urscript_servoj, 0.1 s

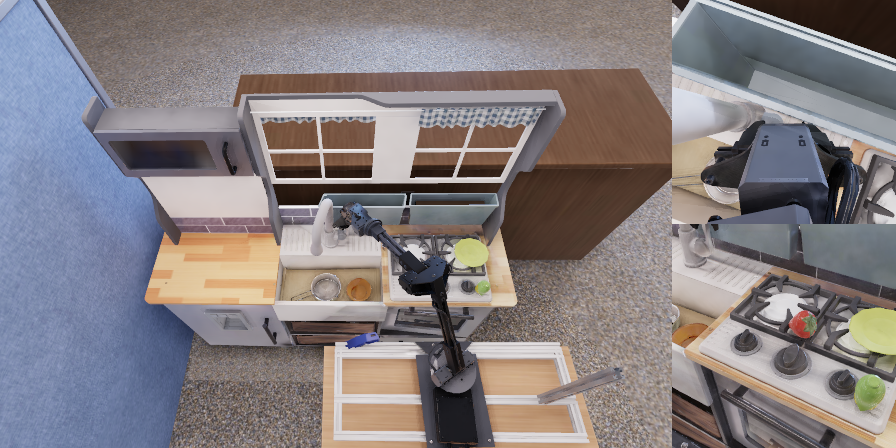R joints 34 33 -19 -6 53 16, 401 267 90, 35 15 -92, 36 -93 -1, 35. Camera -212 242 1057, 53 5 -84, 4 -100 -3
servoj([0.5960, 0.5758, -0.3351, -0.1010, 0.9286, 0.2742])
rq_move(94)

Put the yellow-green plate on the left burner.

servoj([0.6007, 0.5360, -0.2719, -0.1023, 0.9020, 0.2879])
rq_move(91)
